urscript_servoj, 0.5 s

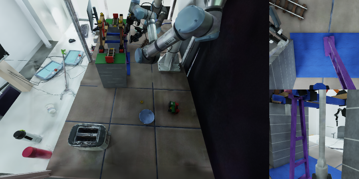R joints 25 -79 113 -190 -71 202, 486 -186 178, 65 74 -17, 75 -66 0, 20. L joints -35 -161 -91 -65 -97 -251, 519 -66 347, 31 1 -95, -7 100 -2, 20. Camera 384 1118 1019, 2 -57 -82, -100 -5 1
servoj([0.4394, -1.3750, 1.9682, -3.3111, -1.2381, 3.5194]) # right
rq_move(198) # right
servoj([-0.6104, -2.8184, -1.5913, -1.1415, -1.6934, -4.3783]) # left
rq_move(196) # left

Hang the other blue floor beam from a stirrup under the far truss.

rq_move(255) # right
servoj([-0.6224, -2.8304, -1.5770, -1.1306, -1.7263, -4.3742]) # left
rq_move(255) # left
